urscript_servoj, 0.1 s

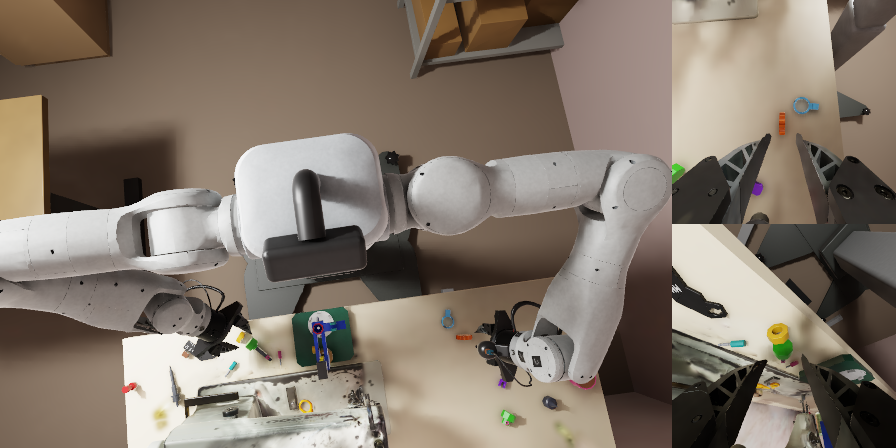R joints -95 17 31 -137 -123 -2 13, 213 -234 43, 43 35 -83, -67 74 -3, 49. L joints 12 0 12 -109 -10 9 -64, 293 342 79, -1 -22 -98, -100 9 -1, 37. Camera 113 18 1047, -16 2 -99, 14 99 0
servoj([-1.6608, 0.2921, 0.5340, -2.3878, -2.1411, -0.0350, 0.2343]) # right
rq_move(102) # right
servoj([0.2046, -0.0081, 0.2053, -1.8969, -0.1788, 0.1550, -1.1162]) # left
rq_move(140) # left

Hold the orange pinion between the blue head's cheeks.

servoj([-1.6622, 0.2928, 0.5338, -2.3861, -2.1417, -0.0348, 0.2353]) # right
rq_move(101) # right
servoj([0.2093, -0.0128, 0.2095, -1.9026, -0.1788, 0.1637, -1.1062]) # left
rq_move(138) # left
